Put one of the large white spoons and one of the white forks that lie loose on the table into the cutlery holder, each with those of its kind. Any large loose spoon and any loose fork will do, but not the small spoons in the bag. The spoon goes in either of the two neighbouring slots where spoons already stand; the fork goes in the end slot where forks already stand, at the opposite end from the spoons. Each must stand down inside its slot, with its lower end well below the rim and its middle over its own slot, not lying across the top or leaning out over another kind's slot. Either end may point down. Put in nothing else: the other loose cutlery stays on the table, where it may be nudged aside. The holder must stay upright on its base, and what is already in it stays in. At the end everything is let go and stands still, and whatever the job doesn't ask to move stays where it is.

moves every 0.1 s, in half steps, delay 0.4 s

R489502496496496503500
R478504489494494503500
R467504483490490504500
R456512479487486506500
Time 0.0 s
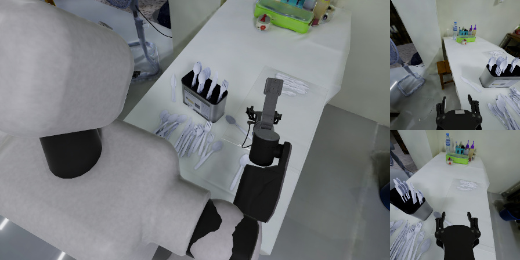C559 R557668372524556580596498472071e519664251 L438673427555559559574497433070e384661314

R462510480489488506500
R469508483490492504500
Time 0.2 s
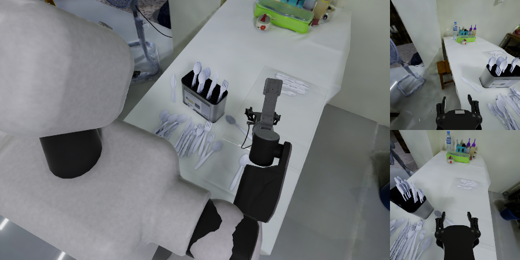C559 R556668372523557579596499473071e519664250 L438673427555559559574497433070e384661314

R475508484490494502500e582468471
R479510483490492500500e574468478
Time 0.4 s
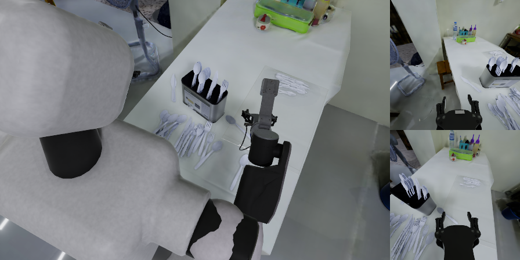C559 R552669370518561577597500477071e520664249 L438673427555559559574497433070e384661314

R481506485489494498500
R477504485490494500500
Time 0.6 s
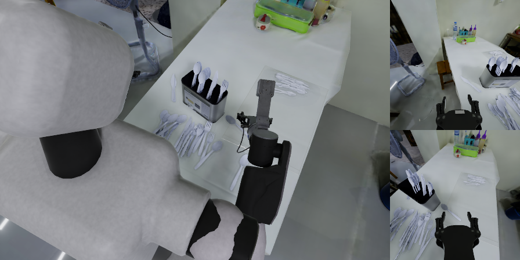C559 R548670368513563576598502481071e524662248 L438673427555559559574497433070e384661314

R472504486490494502500
R473508484490496500500
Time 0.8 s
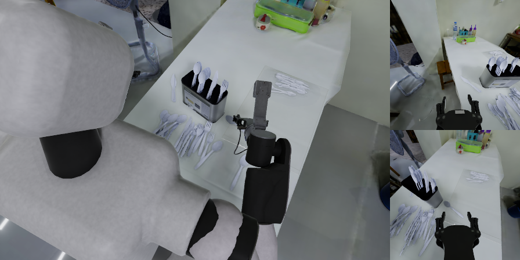C559 R545671366511567574598503483071e531659245 L438673427555559559574497433070e384661314

R469508483490498500500
R467508483490498502500e528486508
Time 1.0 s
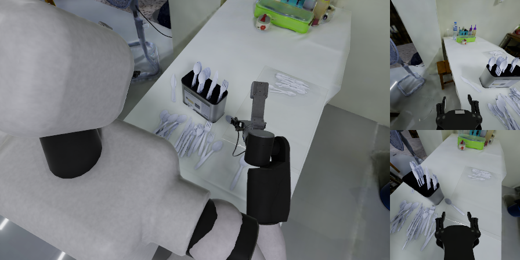C559 R542672365509569571599503485071e536657244 L438673427555559559574497433070e384661314

R467508485490500502500e524490510
R473508484490502500500
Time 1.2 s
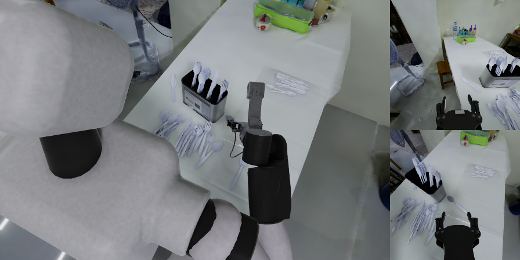C559 R539673363507572569599503486071e540655244 L438673427555559559574497433070e384661314

R470506487490502500500
R466506489490504504500e499506520
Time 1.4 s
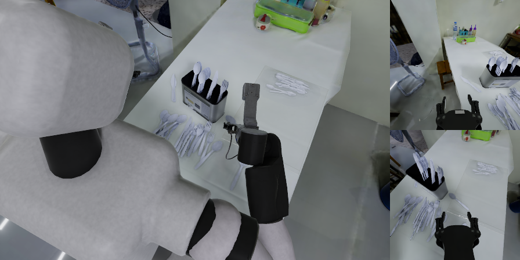C559 R536674361506575566599504486071e542654244 L438673427555559559574497433070e384661314

R470504491492504503500e511498517
R478504491494504501500
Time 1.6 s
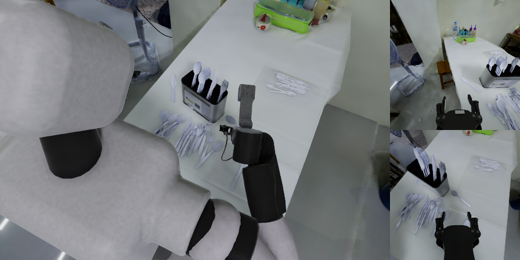C559 R533676359507578562599503485071e543654245 L438673427555559559574497433070e384661314

R480504491494504499500
R479504493494506501500e583446523
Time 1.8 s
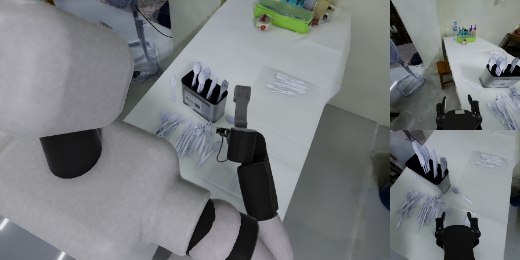C559 R530677357507581559599503483071e542655247 L438673427555559559574497433070e384661314

R485502494496506499500
R499502492495504495500
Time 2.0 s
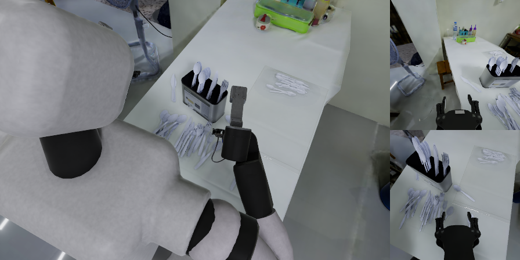C559 R527678356508582556598504481071e543655249 L438673427555559559574497433070e384661314

R495502493495504497500
R493500495495504497500e567418552
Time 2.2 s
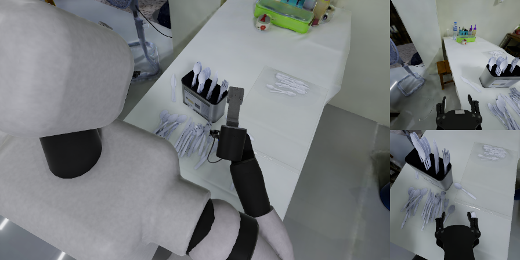C559 R524679355507584554598505479071e547652251 L438673427555559559574497433070e384661314

R495498497495504497500e557420556
R498496500497504496500
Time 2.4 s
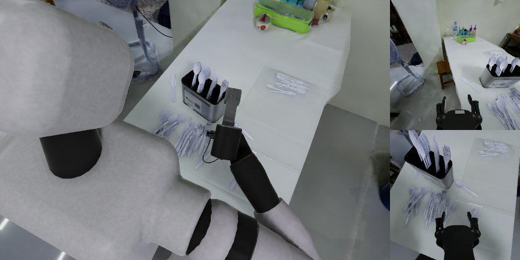C559 R522679354508585552597505476071e557644254 L438673427555559559574497433070e384661314

R494498501497506496500
R491502497496508499500e528430560
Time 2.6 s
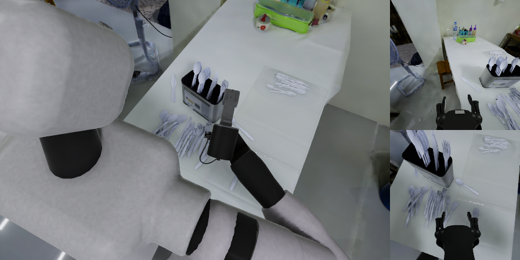C559 R521681353509586550596505474071e564637258 L438673427555559559574497433070e384661314

R496498501497508496500
R492500499498508498500
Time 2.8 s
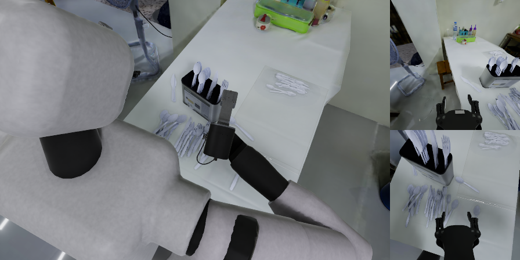C559 R520681352510587548596504472071e569630264 L438673427555559559574497433070e384661314

R485502496496510499500
R483506495494512499500e498432579
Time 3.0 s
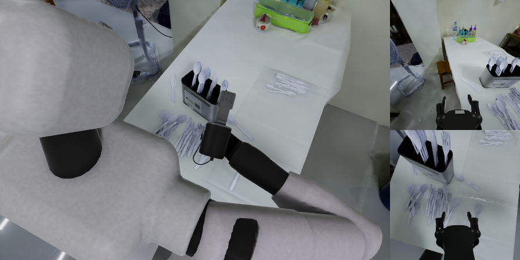C559 R518682351511588545595504469071e572624269 L438673427555559559574497433070e384661314

R481506497494514499500
R477510496492518501500
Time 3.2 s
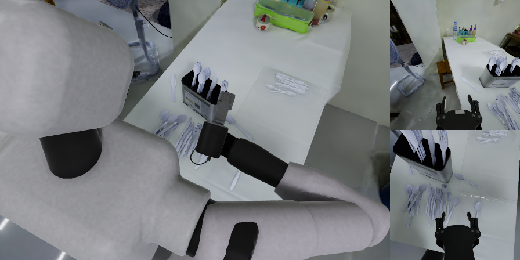C559 R517682350512589544594504465071e574617275 L438673427555559559574497433070e384661314

R475516494490522502500e470458582
R479518495492520501500e470472569
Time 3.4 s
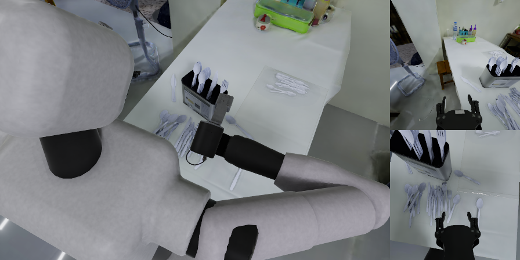C559 R515684348514591540592504460071e574612282 L438673427555559559574497433070e384661314

R482516499494516501500
R488510498496510501500
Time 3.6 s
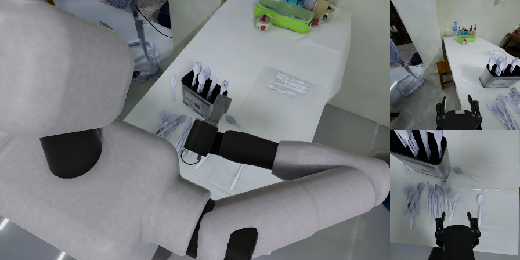C559 R513685347515592536589503454071e573606290 L438673427555559559574497433070e384661314

R492512501496508501500
R496516501494510501500
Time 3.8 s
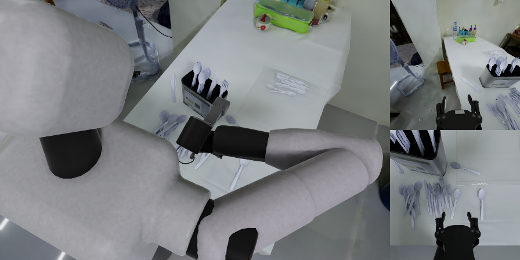C559 R510687346517594531584502447071e570603297 L438673427555559559574497433070e384661314

R498516500494512503500
R496514499496510503500
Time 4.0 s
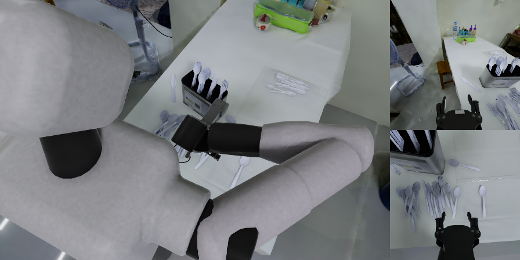C559 R509688345518594529582502443071e568602301 L438673427555559559574497433070e384661314

R496514499496510503500
R494516499494510503500
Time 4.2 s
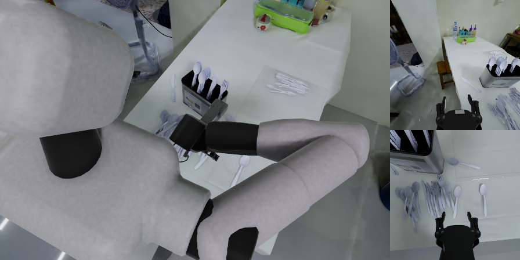C559 R508690345519595526580501440071e567603303 L438673427555559559574497433070e384661314

R498510500498506500500
R498504500
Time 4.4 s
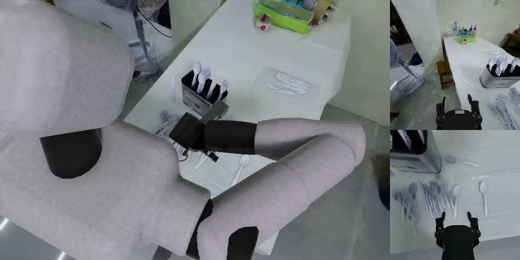C559 R508691345519595524577501436071e566603304 L438673427555559559574497433070e384661314

hold
hold
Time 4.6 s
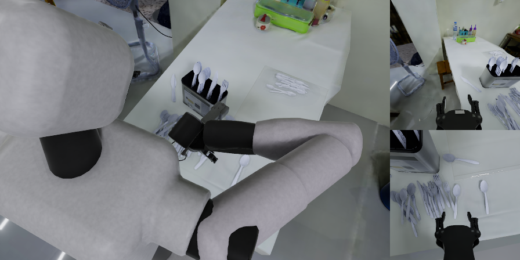C559 R507693345519596522575500434071e565605305 L438673427555559559574497433070e384661314

hold
hold
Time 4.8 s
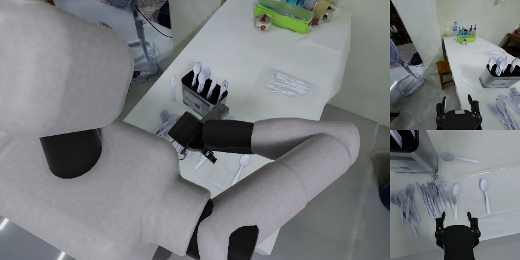C559 R507694345519596521574500432071e565605305 L438673427555559559574497433070e384661314

R509504509500500500468
R519508519500502500468
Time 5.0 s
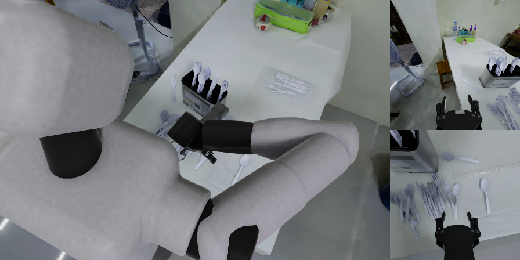C559 R507694345519596521574500432071e565605305 L438673427555559559574497433070e384661314

R531512530500504500479
R536514535500502500495
R538516536e511518478
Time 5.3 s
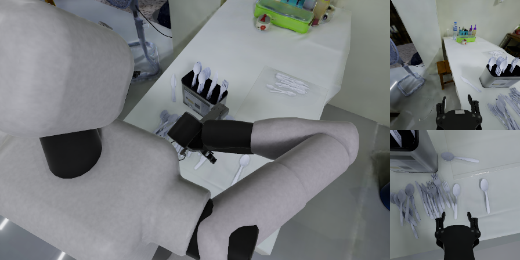C559 R507694345519596521574500433065e565605305 L438673427555559559574497433070e384661314

R538516535500504502500e511522478
R533526527
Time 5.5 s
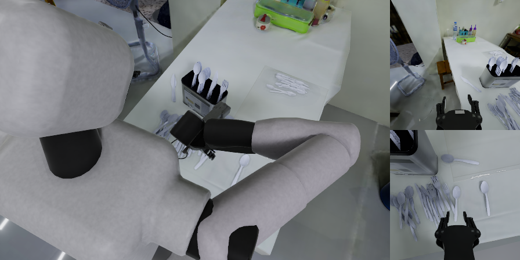C559 R509695348519596521574500432042e565605305 L438673427555559559574497433070e384661314

R531530528
R521532519
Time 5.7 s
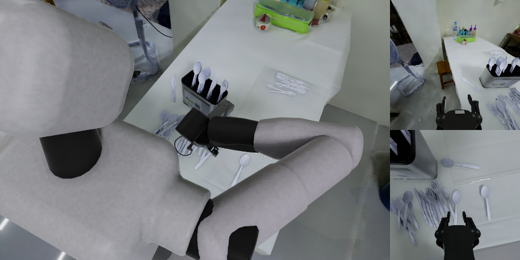C559 R513696351519596521574500433039e566606303 L438673427555559559574497433070e384661314

R516532510e497530492
R507530503e496534490
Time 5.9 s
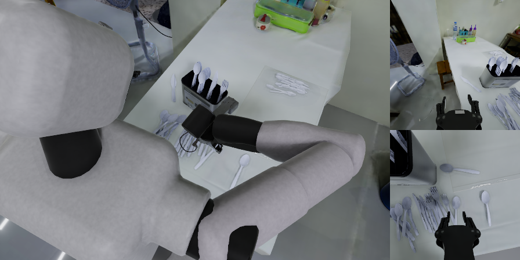C559 R516698355519596521573500432039e567607301 L438673427555559559574497433070e384661314

R502526498
R502518498498502500495
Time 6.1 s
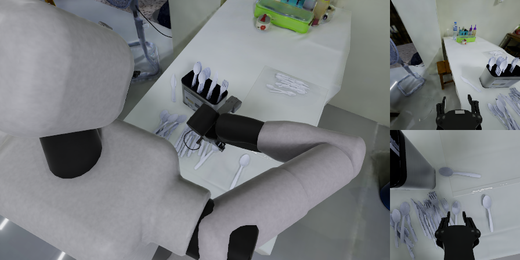C559 R519701358519596521573501431039e567609301 L438673427555559559574497433070e384661314

R500510500500500500495
R498506500500500500463
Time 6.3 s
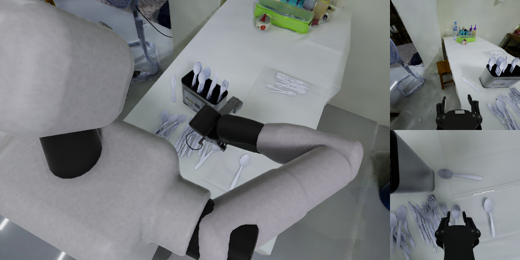C559 R520704359519596521573501432039e567611300 L438673427555559559574497433070e384661314

R498504500500500500465e499510496
R500502500500500500471e499510496
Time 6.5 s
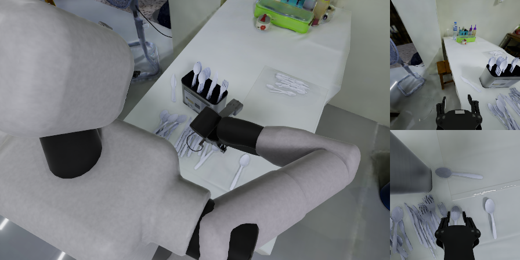C559 R521706358519596521572500431038e567613300 L438673427555559559574497433070e384661314

R500502498498500502471
R502502498498500500471
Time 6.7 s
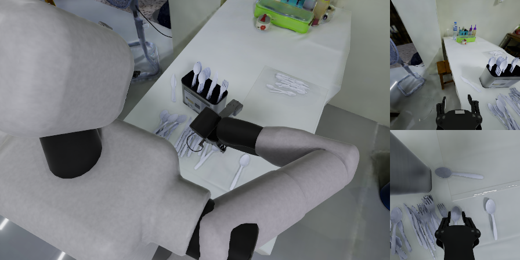C559 R521707359519596521572500431033e566613300 L438673427555559559574497433070e384661314

R502486498
R502470498
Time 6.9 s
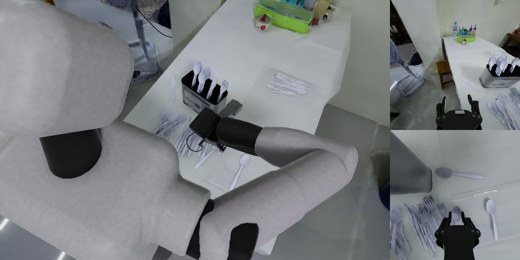C559 R520707359520596521573500431030e566614300 L438673427555559559574497433070e384661314

R499450504
R499438506
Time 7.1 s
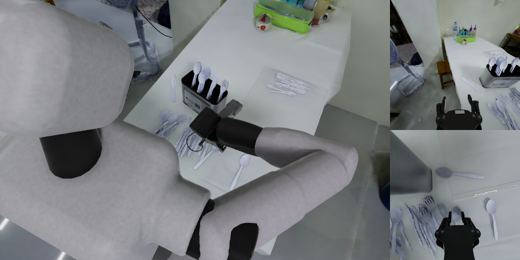C559 R520707359519596521573500431030e566614299 L438673427555559559574497433070e384661314

R499458508
R501482508e503504491
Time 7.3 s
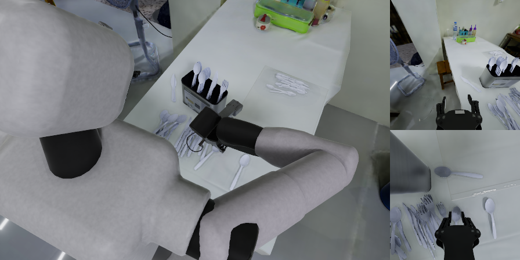C559 R520706358520596519572499431030e567614299 L438673427555559559574497433070e384661314

R501494504e501508492
hold
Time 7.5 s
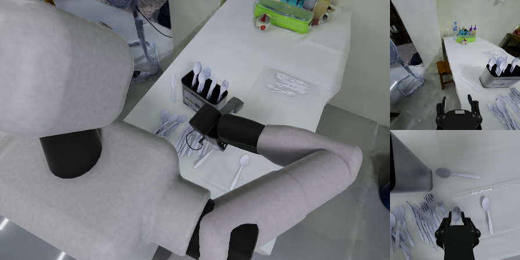C559 R520701358520596519572499431030e567612299 L438673427555559559574497433070e384661314

hold
hold
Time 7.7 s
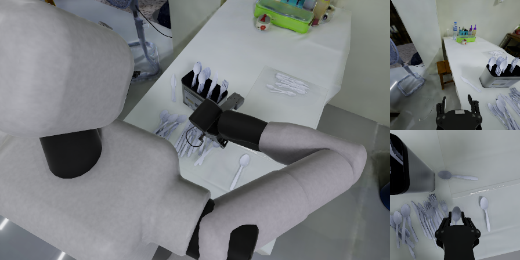C559 R520697358520596520572499431030e568611299 L438673427555559559574497433070e384661314

R498490502504496499490
R497482505508490497490
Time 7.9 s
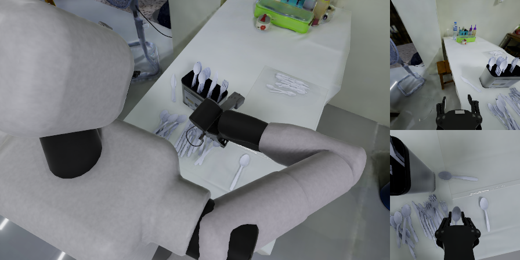C559 R521697359520596520572500431030e568611298 L438673427555559559574497433070e384661314

R494466513515482494490
R493454519521476491490
R489448520523472490490
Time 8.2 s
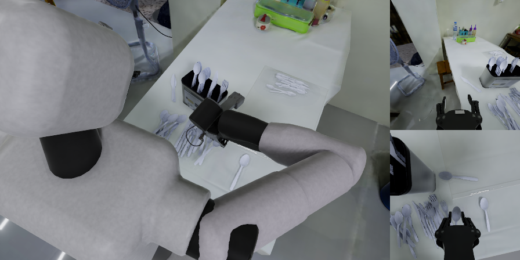C559 R520697359520596521573500431030e568611298 L438673427555559559574497433070e384661314

R487448522523472492490
R486448525525474492490
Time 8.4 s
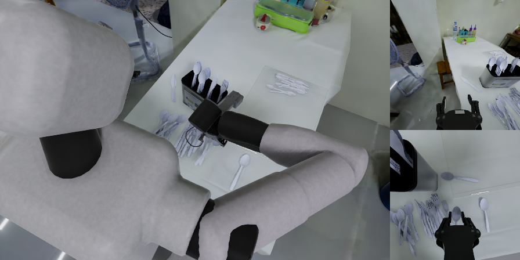C559 R520695359520595525576501435030e569610297 L438673427555559559574497433070e384661314

R486448527525474492490e509458494
R480448527525474494490e509456494
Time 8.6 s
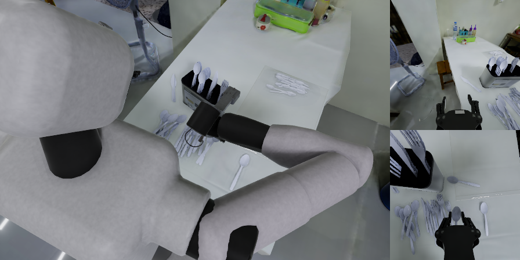C559 R519690361521592534582503442030e570608296 L438673427555559559574497433070e384661314

R485442535529476493490
R481446535529478493490
